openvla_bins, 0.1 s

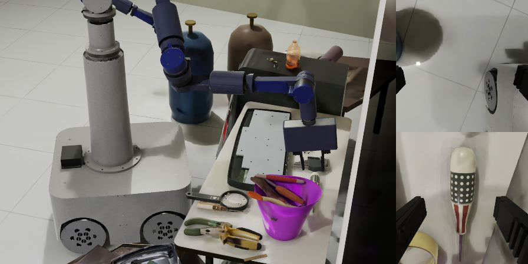R 344 99 1779, 17 85 49, 97 -6 -23, 50. L -71 -284 2903, 31 80 52, 10 52 -85, 82. Base. Head -56 50. Camera 1105, 0 -85 -53

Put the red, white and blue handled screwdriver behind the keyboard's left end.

130 133 129 128 131 128 154 128 128 128 128 128 128 255 128 128 128 128 128
